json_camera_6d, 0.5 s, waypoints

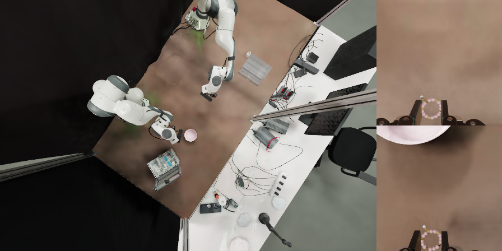R -145 71 1228, 1 4 100, -26 96 -3, 25. L 203 -300 1245, 0 3 100, -79 -61 2, 25. Camera 1294, 0 -3 -100
{"right": {"position": [-0.145, 0.071, 1.228], "rotation": [0.965, 0.261, -0.018, -0.261, 0.965, -0.033], "gripper": 0.025}, "left": {"position": [0.203, -0.300, 1.245], "rotation": [-0.608, 0.794, -0.025, -0.794, -0.607, 0.024], "gripper": 0.025}}

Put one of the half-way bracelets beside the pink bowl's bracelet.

{"right": {"position": [-0.013, -0.070, 1.236], "rotation": [0.970, 0.241, -0.013, -0.241, 0.970, -0.031], "gripper": 0.000}, "left": {"position": [0.377, -0.380, 1.209], "rotation": [-0.592, 0.805, -0.029, -0.806, -0.592, 0.017], "gripper": 0.000}}
